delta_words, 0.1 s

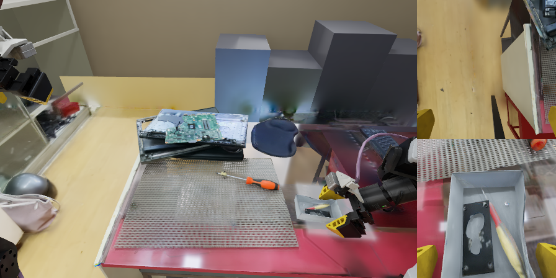R 312 506 350, -72 68 13, 19 1 98, 84. L -396 219 428, 5 90 43, 100 -1 -9, 94. Camera 525, 0 61 79, 100 0 0

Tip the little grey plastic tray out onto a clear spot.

R right 1 down 2 away 3 tipaway 1 cw 1 close 6
